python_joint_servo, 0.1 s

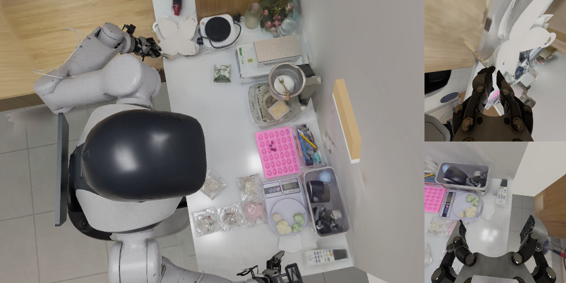R joints -87 -74 113 -118 -58 -25 66, 457 -339 214, 79 22 -57, 28 -96 1, 121. L joints 149 -91 -142 -101 -38 20 -39, -2 554 70, 63 18 -76, 60 51 62, 3. Camera 201 -87 1358, 1 17 -98, 100 -5 0
right.servo_j([-1.510, -1.287, 1.968, -2.068, -1.009, -0.439, 1.151])
right.gripper.move(0.121)
left.servo_j([2.601, -1.585, -2.487, -1.761, -0.662, 0.347, -0.676])
left.gripper.move(0.003)

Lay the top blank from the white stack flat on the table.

left.servo_j([2.665, -1.619, -2.542, -1.881, -0.706, 0.414, -0.677])
left.gripper.move(0.000)
